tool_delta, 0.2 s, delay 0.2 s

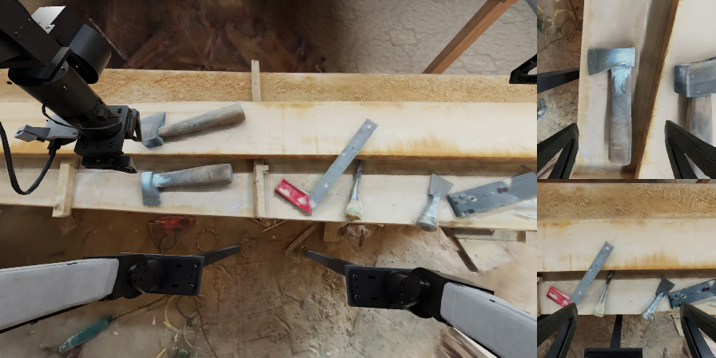R 331 143 171, 3 88 47, 100 -2 -3, 98. L -309 331 178, -16 98 -7, -14 4 99, 80. Camera 496, -2 94 33, 100 2 0

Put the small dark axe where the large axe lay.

R500500500500500500500 L501501486496499501501
